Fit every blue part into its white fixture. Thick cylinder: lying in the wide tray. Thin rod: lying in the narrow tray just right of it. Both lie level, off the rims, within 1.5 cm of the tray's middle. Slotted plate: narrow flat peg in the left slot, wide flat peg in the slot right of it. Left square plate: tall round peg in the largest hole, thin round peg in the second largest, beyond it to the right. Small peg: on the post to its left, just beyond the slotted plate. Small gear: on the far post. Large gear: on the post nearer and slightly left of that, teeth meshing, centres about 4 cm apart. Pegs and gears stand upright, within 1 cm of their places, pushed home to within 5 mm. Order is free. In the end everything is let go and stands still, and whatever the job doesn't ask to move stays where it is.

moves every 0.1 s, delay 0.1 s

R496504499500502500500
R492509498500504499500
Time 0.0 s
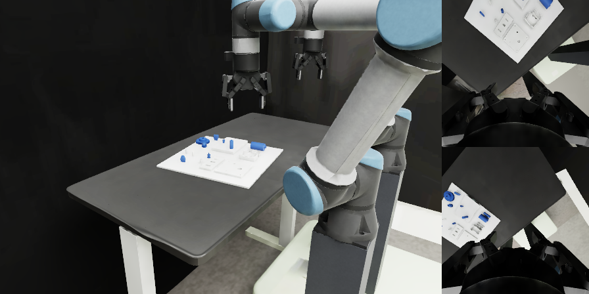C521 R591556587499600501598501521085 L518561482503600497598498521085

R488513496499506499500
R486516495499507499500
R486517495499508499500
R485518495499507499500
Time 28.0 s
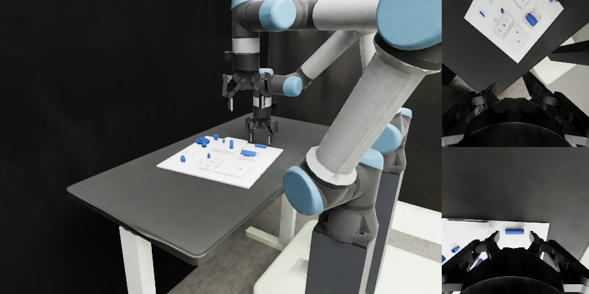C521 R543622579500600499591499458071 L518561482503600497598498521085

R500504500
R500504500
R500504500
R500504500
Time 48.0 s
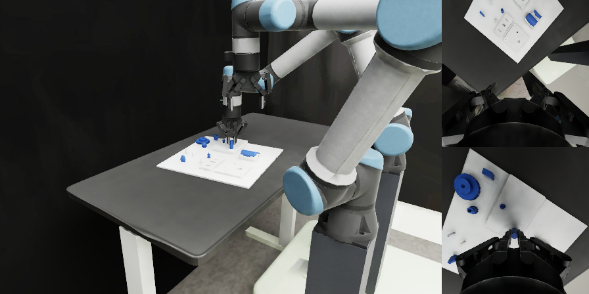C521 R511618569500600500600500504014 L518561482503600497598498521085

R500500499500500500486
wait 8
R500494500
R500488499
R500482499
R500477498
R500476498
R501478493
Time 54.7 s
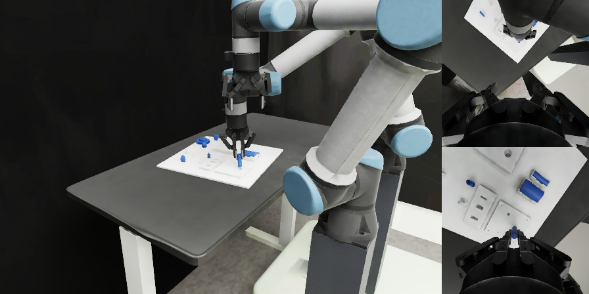C521 R517614522508600498600492505014 L518561482503600497598498521085

R500503497
R500502498
R500502498
hold
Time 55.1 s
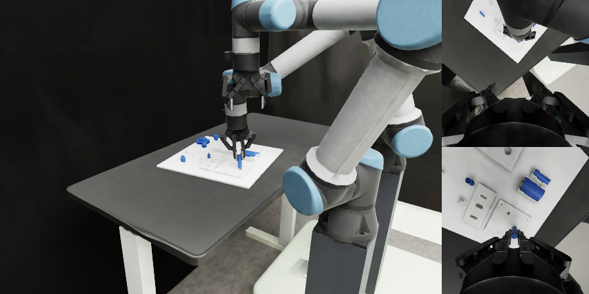C521 R517615521508600498600492505014 L518561482503600497598498521085

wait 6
R501500500
R501501500
hold
R501502500
R500502500
R500502500
R499503500
R499503500
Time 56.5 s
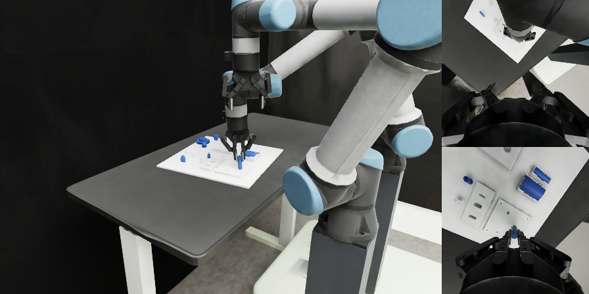C521 R517616521508600498600492505014 L518561482503600497598498521085

R498503500
R498503500
R498503501
R498503501
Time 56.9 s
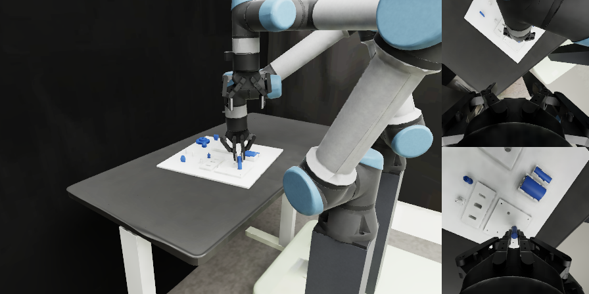C521 R516616521508600498600492505014 L518561482503600497598498521085

R499503500
R500503500
hold
hold
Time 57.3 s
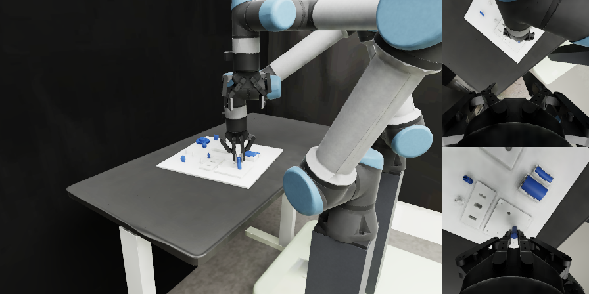C521 R516617521508600498600492505014 L518561482503600497598498521085

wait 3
R500500500500500501490
R501500500501500503490
R502500500501500504490
R502500500501500506490
R503500499501500507490
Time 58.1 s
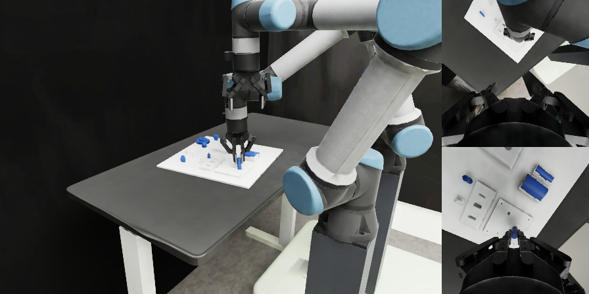C521 R516618521507600499600493504014 L518561482503600497598498521085

R503499499501500507490
R502500499501500505490
R502500500501500504490
hold
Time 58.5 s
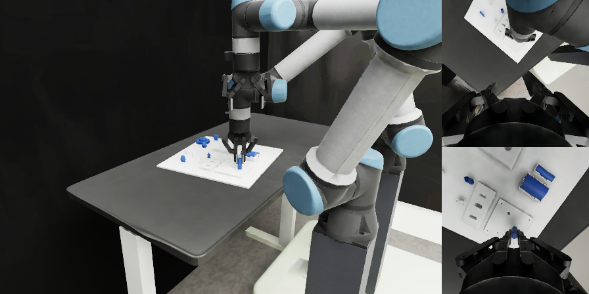C521 R517618521501600499600499504014 L518561482503600497598498521085

hold
hold
hold
hold
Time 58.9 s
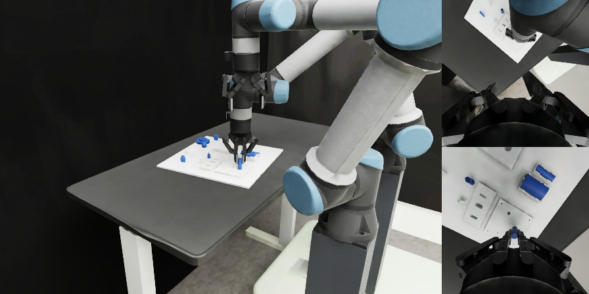C521 R517618521500600500600500504014 L518561482503600497598498521085

hold
R500500500500500500519
R500500500500500500519
R500500500500500500519
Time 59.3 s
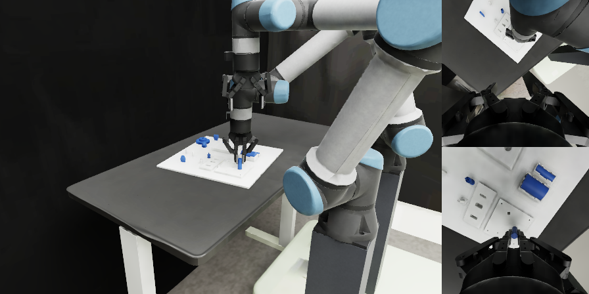C521 R517618521500600500600500504014 L518561482503600497598498521085

R500500500500500500519
R500500500500500500516
hold
hold
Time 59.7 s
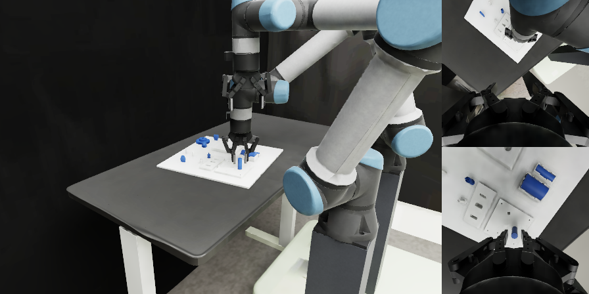C521 R517618521500600500600500504033 L518561482503600497598498521085

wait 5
R500494502
R500488503500499500500
R499482505
R498478506500498500500
R498478507
R497482511500497500500
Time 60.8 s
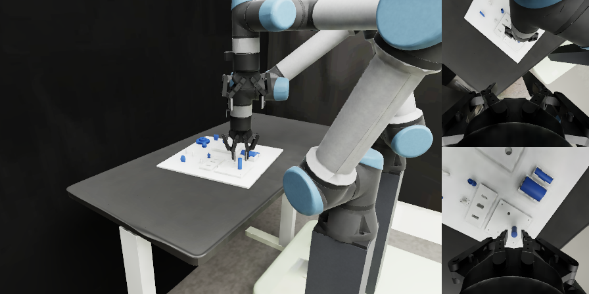C521 R517615521500600500600500505033 L518561482503600497598498521085

R496486516500496500500
R495489520500496500500
R494492523500496501500
R493493525500496501500
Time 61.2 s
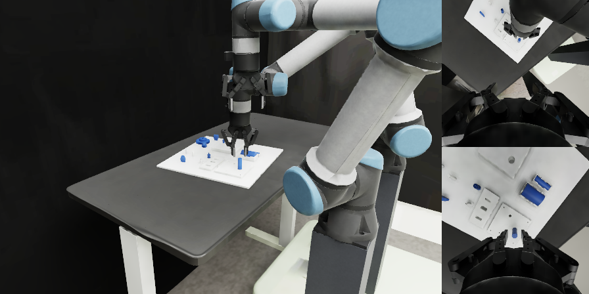C521 R517612524501600500600499508033 L518561482503600497598498521085

R493493526500496501500
R493493526500496501500
R494494524500496500500
R494495524500496500500
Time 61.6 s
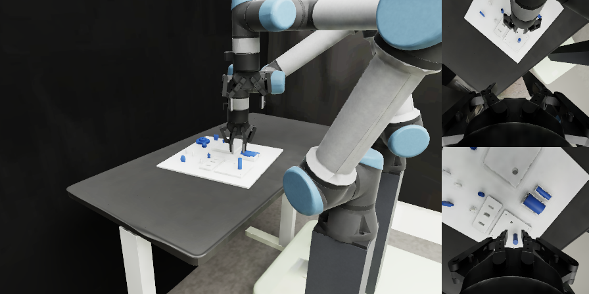C521 R515611531500600500599500512033 L518561482503600497598498521085

R494496524500496500500
R494497525500496500500
R494498525500496500500
R494499526500496500500
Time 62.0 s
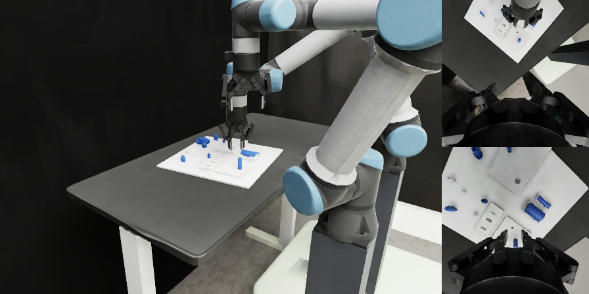C521 R514610535500600500599500515033 L518561482503600497598498521085

R494499526500496500500
R494499526500496500500
R494499525500496500500
R494499525500496500500
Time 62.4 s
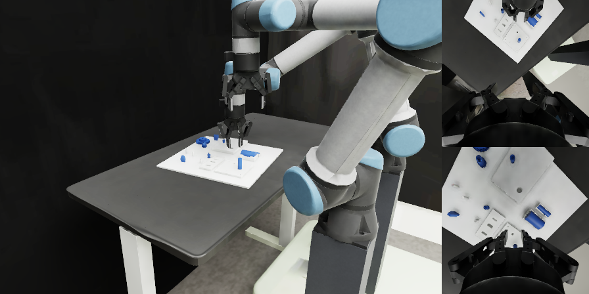C521 R513610541500600500598500518033 L518561482503600497598498521085

R494500525500496500500
R494500526500496500500
R494500526500496500500
R495500526500496500500
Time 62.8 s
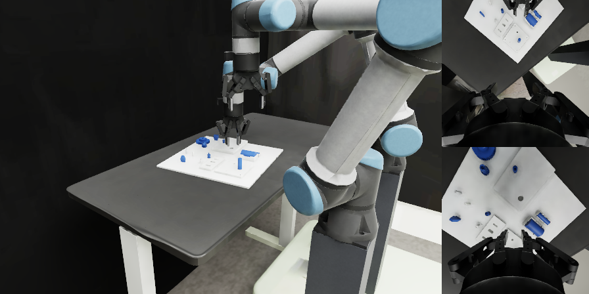C521 R511610548500600500598500522033 L518561482503600497598498521085

R495500526500496500500
R495500526501496500500
R494501526501496500500
R494501526500496500500
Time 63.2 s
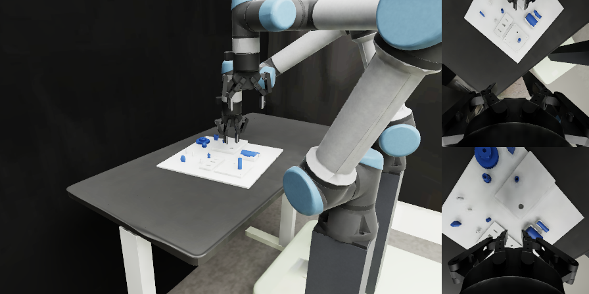C521 R510611553500600500597500525033 L518561482503600497598498521085

R494501526500496500500
R494501526500496500500
R495501526500496500500
R495501526500496500500
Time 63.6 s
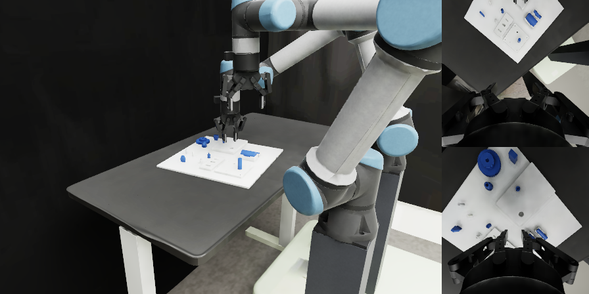C521 R509611558500600500596500528033 L518561482503600497598498521085

R495502526500496500500
R494502527500496500500
R494502526500496500500
R494502526500496500500
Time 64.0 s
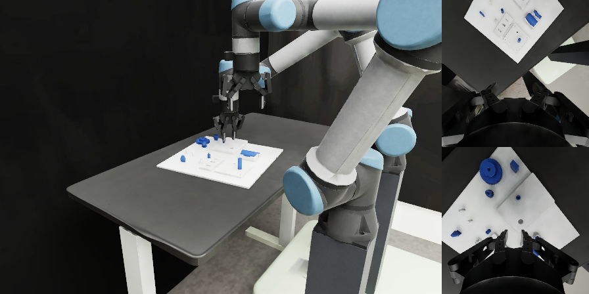C521 R507612565500600500595500532033 L518561482503600497598498521085

R494502526500496500500
R495502526500496500500
R495503525500496500500
R495503524500496500500
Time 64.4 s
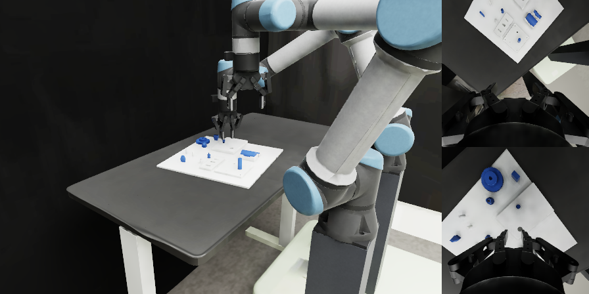C521 R506612571500600500594500535033 L518561482503600497598498521085

R495503523500496500500
R496502521500497500500
R496502520500497500500
R496502518
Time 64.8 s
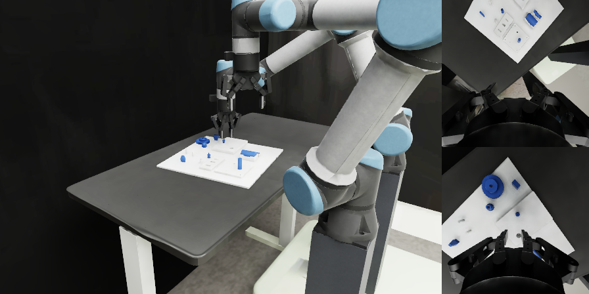C521 R505613575500600500593500538033 L518561482503600497598498521085

R497501515
R497502514500498500500
R498502513500497500500
R498503512500497500500
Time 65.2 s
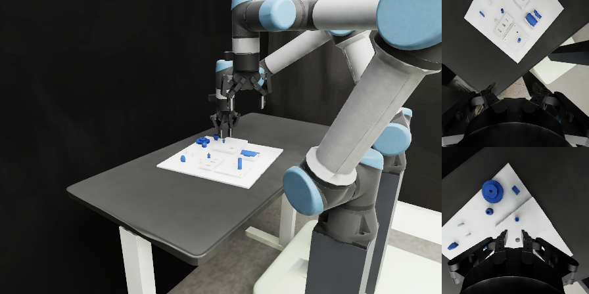C521 R504613579500600500592500540033 L518561482503600497598498521085

R498503511500497500500
R498503510
R498503510500498500500
R498502509
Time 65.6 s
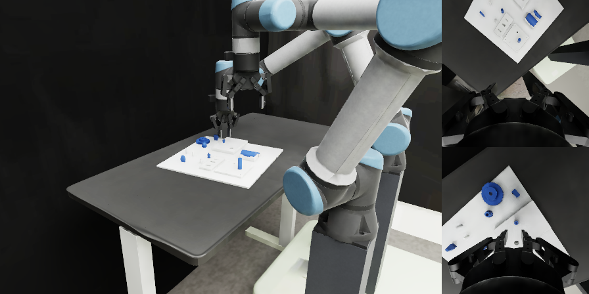C521 R504614581500600500591500542033 L518561482503600497598498521085

R498502509500498500500
R498502508
R498502507
R498501507500498500500
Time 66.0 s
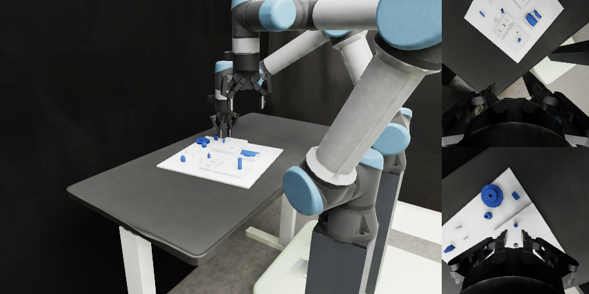C521 R504615582500600500590500543033 L518561482503600497598498521085

R498501507
R498501506
R499501506
R499501506
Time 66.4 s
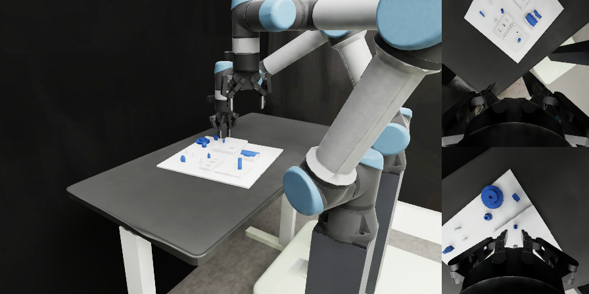C521 R503615583500600500590500544033 L518561482503600497598498521085

R499501506500499500500
R499501506
R499501506
R499501506500498500500
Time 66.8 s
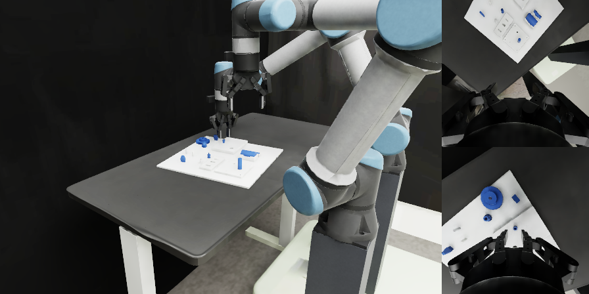C521 R503616584500600500589500545033 L518561482503600497598498521085

R499501506
R499501505
R499500504
R499500504
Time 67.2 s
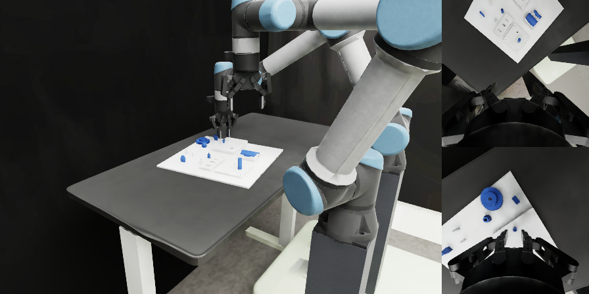C521 R503616585500600500589500546033 L518561482503600497598498521085

R499499503
R499499503
R500500502
hold
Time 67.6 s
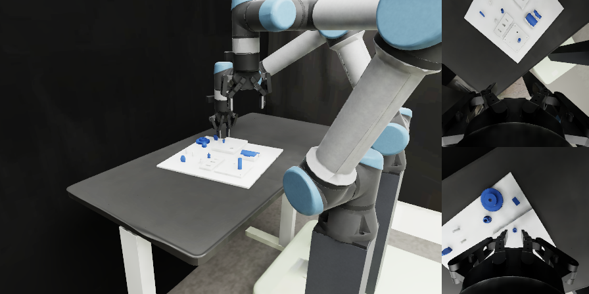C521 R503616586500600500589500546033 L518561482503600497598498521085

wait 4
R500502499
R500504499
R501505499
R501506499
R501506499
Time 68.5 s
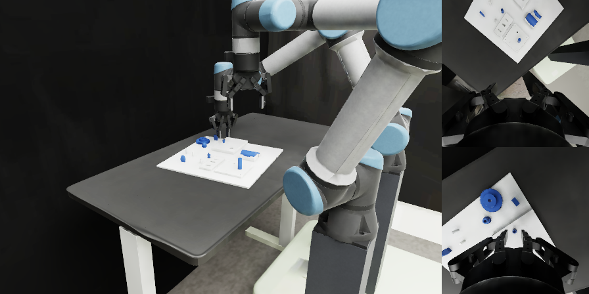C521 R503617586500600500589500546033 L518561482503600497598498521085

R500506499
R500506499
R500506499
R500505499
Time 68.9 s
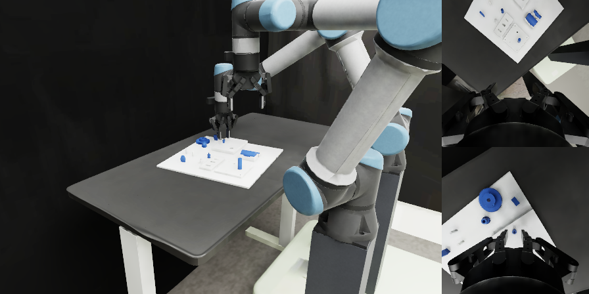C521 R503618586500600500589500546033 L518561482503600497598498521085

R500505499
R500505499
R500505499
R500505499
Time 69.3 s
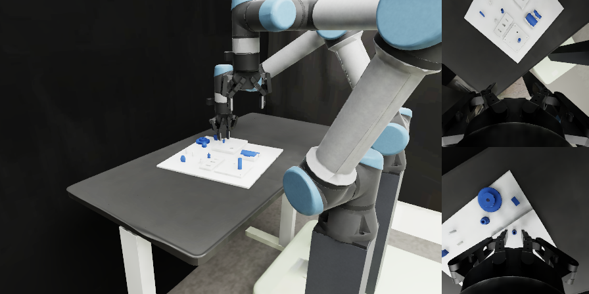C521 R503619586500600500589500546033 L518561482503600497598498521085

R500505499
R500504499
R500504499
R500504499
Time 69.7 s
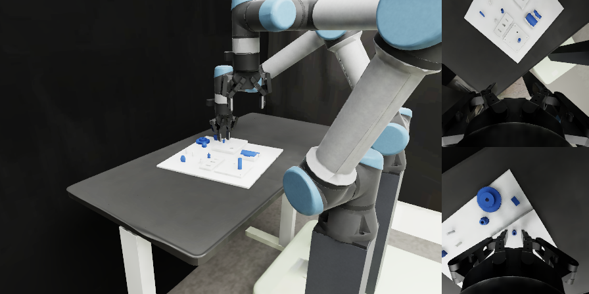C521 R503620586500600500589500546033 L518561482503600497598498521085

R500504499
R500503499
R500502499
hold
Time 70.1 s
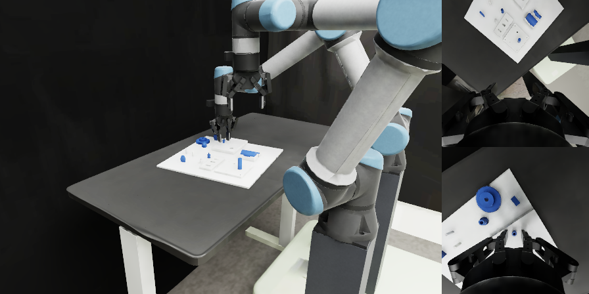C521 R503621586500600500589500546033 L518561482503600497598498521085

hold
hold
R500501499500500500467
R500500499500500500467
R500500500500500500467
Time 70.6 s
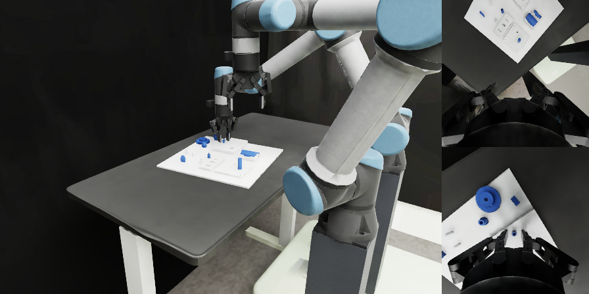C521 R503621586500600500589500546033 L518561482503600497598498521085

hold
R500500500500500500477
R500500500500500500489
R500500500500500500489
